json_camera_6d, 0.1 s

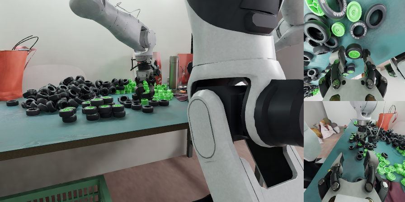R 196 -159 989, -91 9 -41, -42 -21 88, 63. L -27 -33 956, 6 98 21, 87 5 -49, 51. Camera 248, 0 -97 -23
{"right": {"position": [0.196, -0.159, 0.989], "rotation": [0.007, -0.974, -0.227, -0.418, -0.209, 0.884], "gripper": 0.063}, "left": {"position": [-0.027, -0.033, 0.956], "rotation": [0.493, -0.207, 0.845, 0.868, 0.053, -0.494], "gripper": 0.051}}

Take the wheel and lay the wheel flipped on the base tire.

{"right": {"position": [0.197, -0.160, 0.990], "rotation": [0.007, -0.974, -0.227, -0.418, -0.209, 0.884], "gripper": 0.063}, "left": {"position": [-0.021, -0.067, 0.953], "rotation": [0.389, -0.309, 0.868, 0.885, -0.136, -0.445], "gripper": 0.035}}
